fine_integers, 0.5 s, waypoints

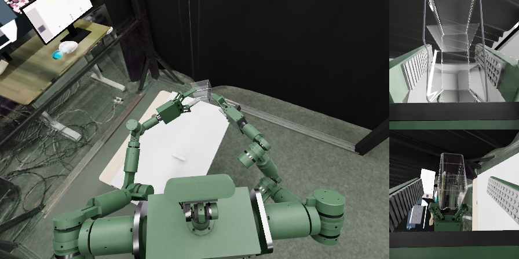R 554 -130 444, 87 37 -32, -15 -42 -90, 85. L 646 -39 399, 42 -88 21, 12 28 95, 61. Camera -113 14 1265, 54 -3 -84, -8 -100 -2
55430,-13004,44403,-18534,8251,-9992,8520,64613,-3927,39916,12888,4498,1840,6087

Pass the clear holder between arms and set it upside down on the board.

56360,-11637,45266,-17711,8555,-10088,8520,65370,-5470,41416,12075,4782,1586,4626
